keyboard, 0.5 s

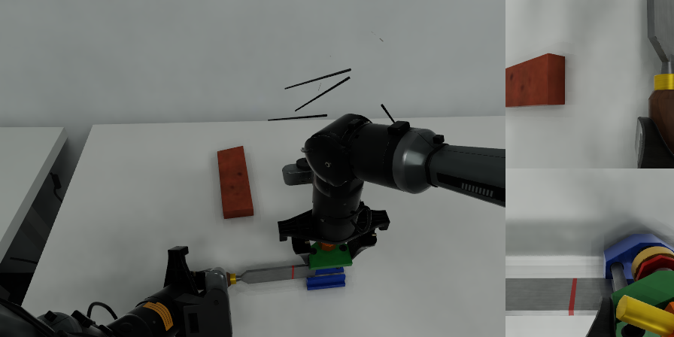R 86 503 287, 1 100 0, 100 -1 9, 60. L -86 540 261, 41 62 67, 7 71 -70, 21. Camera 580, -4 74 67, 100 5 0

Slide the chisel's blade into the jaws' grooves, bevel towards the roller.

R> x41 L> d6 x21
